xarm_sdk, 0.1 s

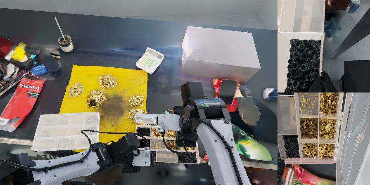R 245 -187 185, 12 2 -99, 99 7 12, 91. L 138 -64 42, 3 -64 -77, -100 -5 1, 2. Camera 42 -37 800, 49 2 -87, 9 -100 2
right.set_servo_cartesian([244.6, -186.5, 185.3, 173.3, -0.8, 94.2])
right.set_gripper_position(822)
left.set_servo_cartesian([138.0, -64.0, 41.9, 179.3, -39.6, -86.6])
left.set_gripper_position(19)

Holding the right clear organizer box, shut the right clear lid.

right.set_servo_cartesian([225.7, -189.4, 177.5, 176.2, 0.2, 93.1])
right.set_gripper_position(819)
left.set_servo_cartesian([137.8, -63.8, 41.8, 179.3, -39.6, -86.6])
left.set_gripper_position(0)
